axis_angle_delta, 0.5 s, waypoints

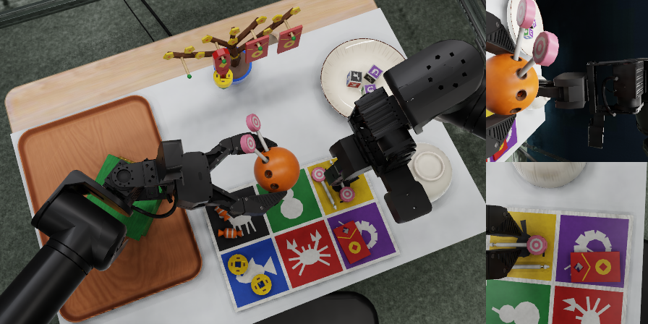R 355 -146 31, 1 0 -100, -38 92 0, 16. L 343 -22 119, 17 -96 -21, -99 -17 0, 76. Camera 150 39 877, 26 0 -96, -1 -100 0

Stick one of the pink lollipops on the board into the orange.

right position: -0.2 -0.1 -1.1; rotation: 0.03 0.98 -0.17 0.3; gripper: 1.6
left position: 0.0 0.0 0.0; rotation: -0.71 0.65 0.27 0.1; gripper: 3.5
